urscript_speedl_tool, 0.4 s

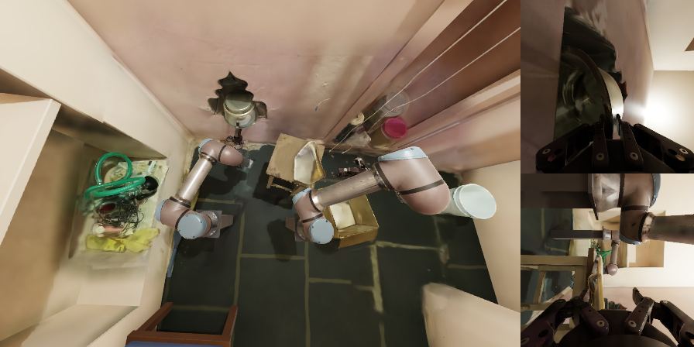R 462 933 253, -100 0 8, 0 -100 1, 88. L -184 1092 701, 11 -82 55, -16 -57 -81, 26. Camera 1146, -1 97 25, 100 1 0

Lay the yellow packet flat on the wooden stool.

speedl(in_tool([0.000, 0.000, 0.000, 0.00, 0.00, 0.00]), a=5) # right
rq_move(0) # right
speedl(in_tool([0.001, -0.009, -0.001, 0.03, 0.00, 0.00]), a=5) # left
rq_move(255) # left
